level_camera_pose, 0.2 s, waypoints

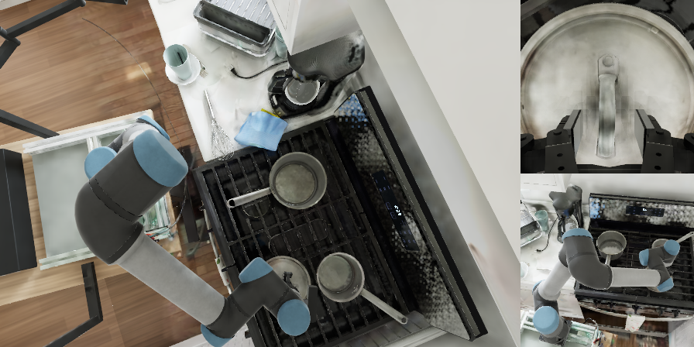R 80 1001 -231, 0 100 0, -9 0 -100, 42. Camera 1092, 0 99 15, 100 0 0
R520750192500600500491500400042

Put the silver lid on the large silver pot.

R520750192500600500491500400038
